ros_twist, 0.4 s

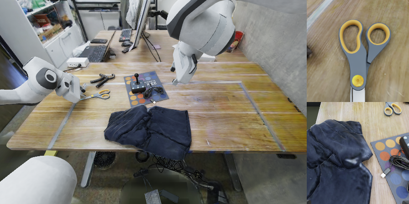R 499 -53 261, 0 42 -91, 100 0 0, 77. L 625 446 45, 19 -48 -86, -93 -36 -1, 41. Camera 11 24 616, 69 1 -73, 0 -100 -2

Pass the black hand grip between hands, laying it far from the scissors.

right_twist: {linear: {x: 0.000, y: 0.000, z: 0.000}, angular: {x: 0.00, y: 0.00, z: 0.00}}
right_gripper: {position: 0.078}
left_twist: {linear: {x: 0.000, y: -0.001, z: 0.069}, angular: {x: 0.00, y: -0.01, z: 0.02}}
left_gripper: {position: 0.049}
